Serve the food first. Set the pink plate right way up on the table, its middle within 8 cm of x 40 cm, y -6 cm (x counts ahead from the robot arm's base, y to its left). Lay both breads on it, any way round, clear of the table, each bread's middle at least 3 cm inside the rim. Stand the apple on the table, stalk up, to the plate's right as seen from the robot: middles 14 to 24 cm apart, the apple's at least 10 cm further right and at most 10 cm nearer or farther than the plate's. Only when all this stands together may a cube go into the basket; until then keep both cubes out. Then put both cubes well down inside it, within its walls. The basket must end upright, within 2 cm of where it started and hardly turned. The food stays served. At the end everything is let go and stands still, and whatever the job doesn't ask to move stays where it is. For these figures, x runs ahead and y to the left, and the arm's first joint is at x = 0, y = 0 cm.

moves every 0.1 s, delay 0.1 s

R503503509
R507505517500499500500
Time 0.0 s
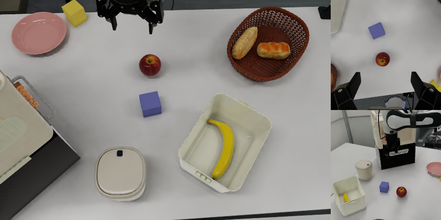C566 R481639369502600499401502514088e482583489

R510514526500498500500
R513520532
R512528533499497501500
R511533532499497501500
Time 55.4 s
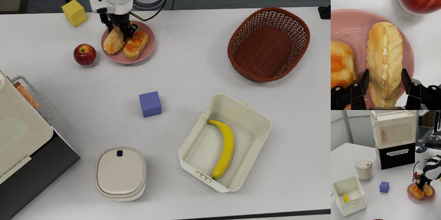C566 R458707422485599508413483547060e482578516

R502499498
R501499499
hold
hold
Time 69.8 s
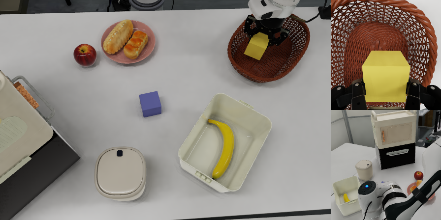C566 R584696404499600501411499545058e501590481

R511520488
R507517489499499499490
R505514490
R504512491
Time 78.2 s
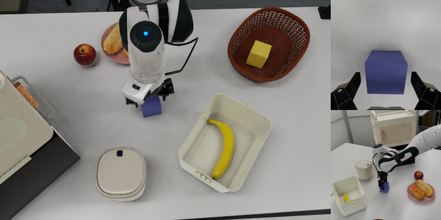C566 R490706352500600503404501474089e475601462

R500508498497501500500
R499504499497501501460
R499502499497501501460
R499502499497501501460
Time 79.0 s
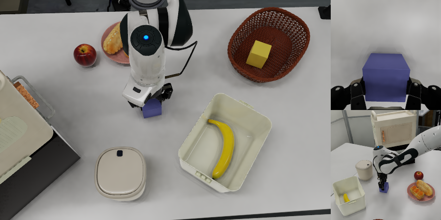C566 R490709351501600502404501473060e475601461

R499490503
R499478503
R499466503
R500461503
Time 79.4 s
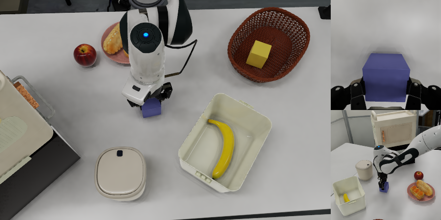C566 R490707350500600500404500474060e475600463

R501461505
R502471505
R503481505503501499490
R504489504503501498490
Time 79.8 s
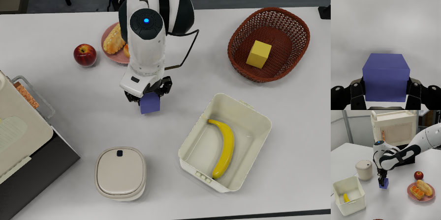C566 R489699350499600498404498474060e476597466

R505493504504501498490
R505494504504501498490
R504494503503501498490
R504494501
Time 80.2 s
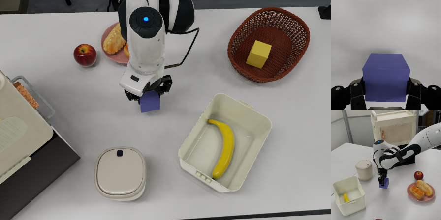C566 R489698351499600499403499474060e476597466

R503495500
R502497500
hold
hold
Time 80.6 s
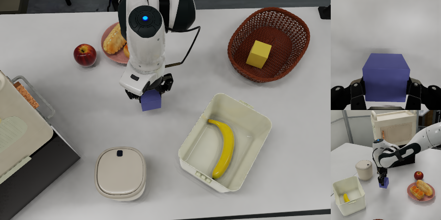C566 R490696352500600500403500475060e476597466

hold
hold
hold
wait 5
R508495504
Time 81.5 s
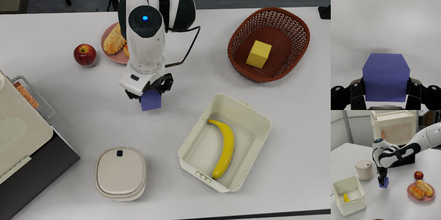C566 R490696352500600501403500475060e477597466

R515489508
R525482515
R532476522
R536474528
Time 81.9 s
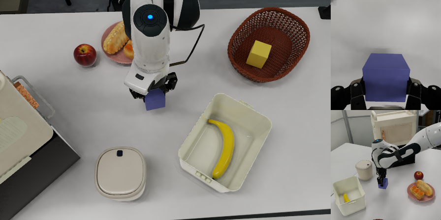C566 R494695352501600501404501473060e478596467

R538476533
R538480536500503502490
R538484537501503502490
R537487537501503502490
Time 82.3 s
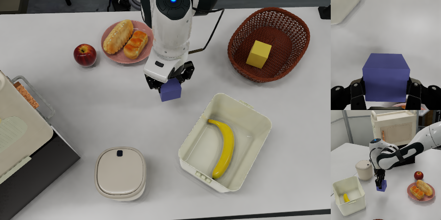C566 R507689358501600501404502472060e481593471

R537489537500503501490
R536491536500504501490
R536492536499504501490
R536493536499504502490
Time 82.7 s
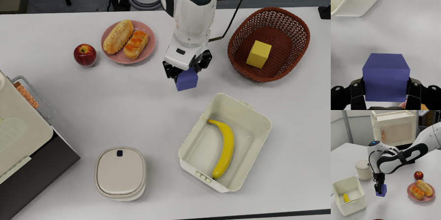C566 R519686366502600502404502471060e485590476

R537495535499504502490
R538496534499503502490
R537497533498503501490
R537497532498503501490
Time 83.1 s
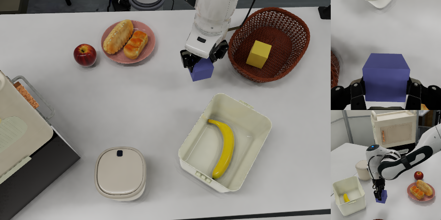C566 R532685375501600503404502471060e488588480

R536497532498504501490
R537498531497504501490
R537498530497504501490
R538498530497504500490
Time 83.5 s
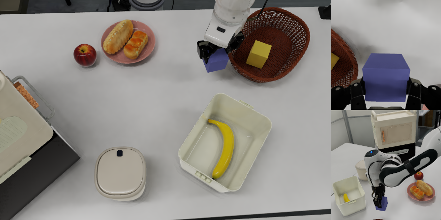C566 R544685383500600503404501471060e491586483

R537498529497504500490
R537498528497504500490
R537499528497503500490
R538499528497503500490
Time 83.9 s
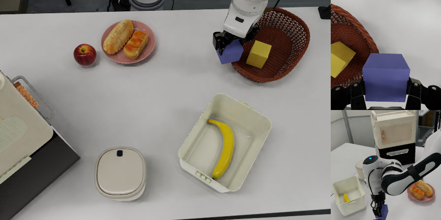C566 R556685391500600504404501472060e493586485

R538499528497503500490
R538499527497504500490
R538499526497504501490
R538499526497504501490
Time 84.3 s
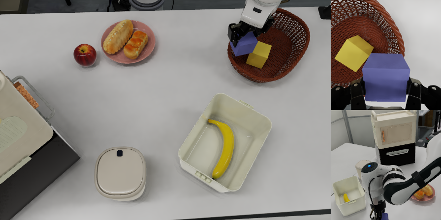C566 R568685399501600504404502471060e496586487

R538500525497503501490
R539500523497503501490
R539501521497503501490
R540501520497503501490
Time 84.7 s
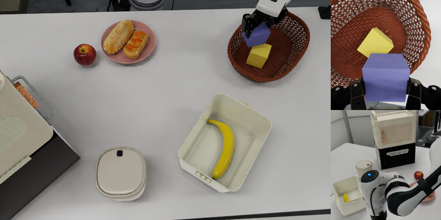C566 R580684408501600504404502472060e499586488

R542501519497503501490
R542504518497503501490
R543506518497503501490
R538517516498503501490
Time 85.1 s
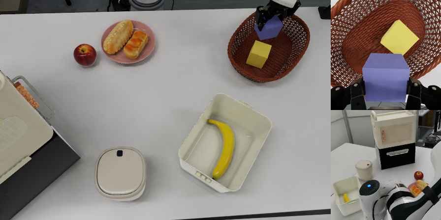C566 R592685416500600503404501472060e502587487

R534526513498503500490
R526535507498503500490
R520538502498503499490
R514533498498503499490
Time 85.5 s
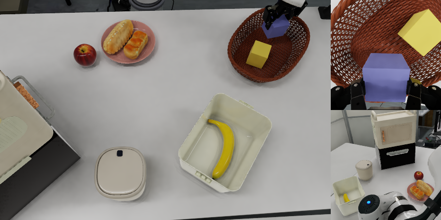C566 R600692422499600503404500472060e506590484

R509529497498503499490
R506523496497503500490
R504519496496502500490
R504516497496502500490
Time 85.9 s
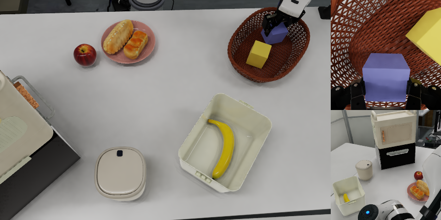C566 R603700422500600504404501472060e508593480

R503513497496502499490
R502509497496503499490
R501509497496503499490
R501509497496503500490
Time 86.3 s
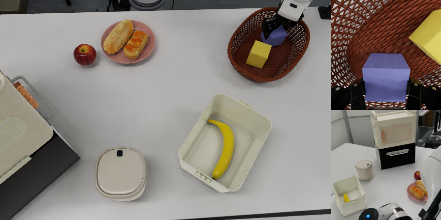C566 R603704422500600504404501472060e509594478

R501510498496502500490
R501509498496502500490
R502507498497502500490
R501505498497503499490
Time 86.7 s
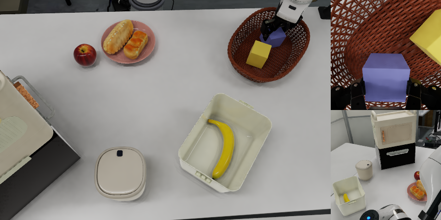C566 R603706422499600504404500472060e510595478

R502504497496503499516
R501504497496503499516
R501504498497502500516
R501503498497502500511
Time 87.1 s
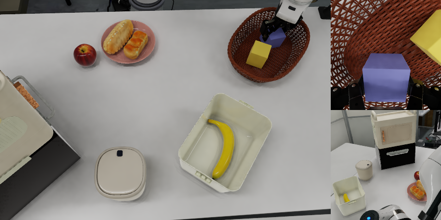C566 R603706422500600504404501473071e510595478

R501503498497502500500
R501502498496502500500
R501502498497502499500
hold
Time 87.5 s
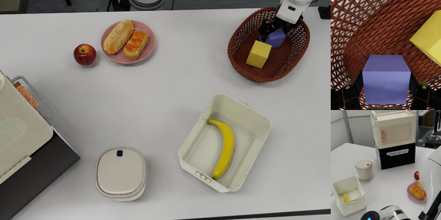C566 R603707421500600502404500474076e510595477

hold
hold
R499498500
R498498500
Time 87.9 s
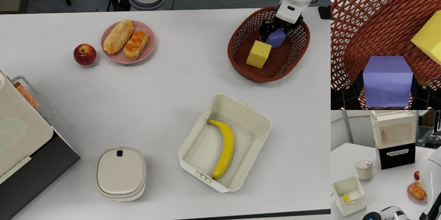C566 R604708421500600501403501475076e510595478

R498498500
R498498500
R498498500
R498489500
R498481500
R498463501
R498449503
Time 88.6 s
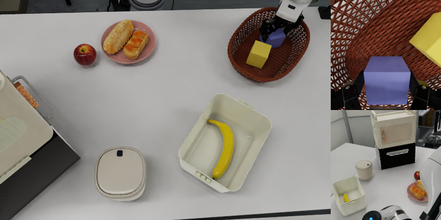C566 R604705420501600499403501475076e509594479

R498438506502499501513
R499432506503499501513
R499440506504498501512
R500451506504497501500
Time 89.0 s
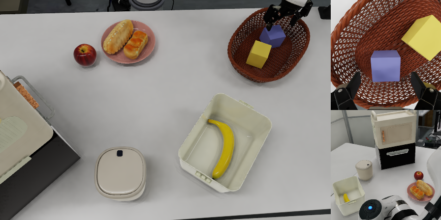C566 R603689420501600497403500477088e507590484

R500470506505497501500
R501486506505497500500
R502495505505497500500
R502498505505497500500
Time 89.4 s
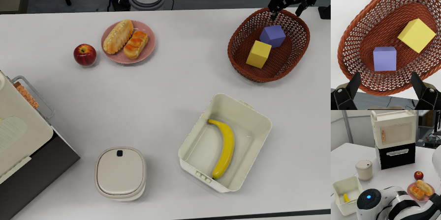C566 R603680420500600496403499477089e506588487

R502499505505497500500
R502499505505497500500
R502498504505497500500
R503499502503498500500
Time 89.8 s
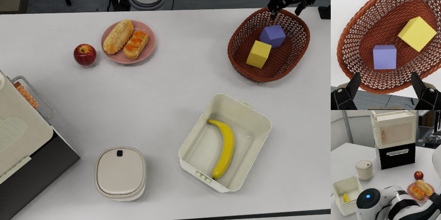C566 R603680421500600498403500476089e506588487

R503500500
R503501499
R502502500
hold
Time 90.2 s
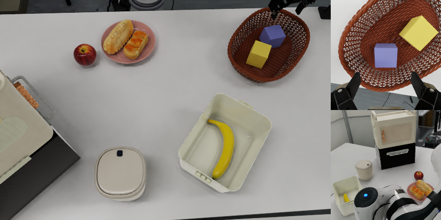C566 R603679421500600501403500474089e506588486

hold
hold
hold
hold
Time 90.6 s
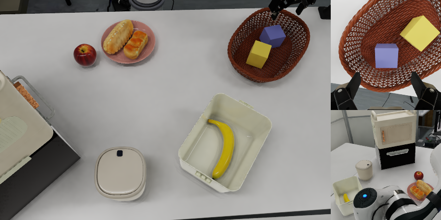C566 R604680421500600501403500474089e506589486

hold
hold
hold
hold
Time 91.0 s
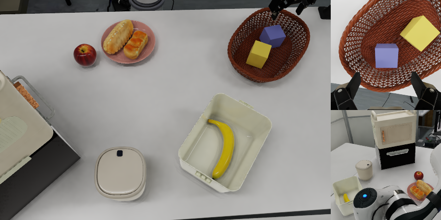C566 R604680421500600501403500474089e506589486

hold
hold
hold
hold
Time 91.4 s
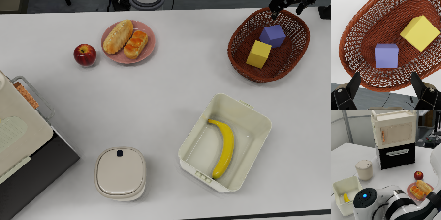C566 R604680421500600501403500474089e506589486

hold
hold
hold
hold
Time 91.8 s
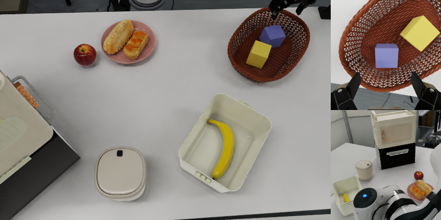C566 R604680421500600501403500474089e506589486

done
